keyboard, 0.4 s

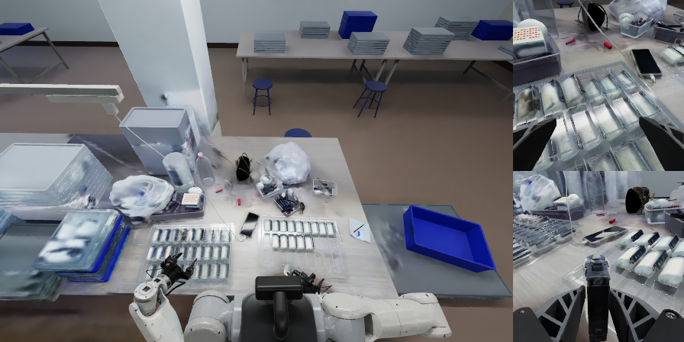R 176 1108 261, -63 33 70, 77 13 62, 21. L -333 1028 307, 33 56 76, 92 -2 -38, 80. Camera 1202, 0 76 64, 100 0 0

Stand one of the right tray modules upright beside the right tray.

R> d9 f19 s25 i7 q2 j2 x16
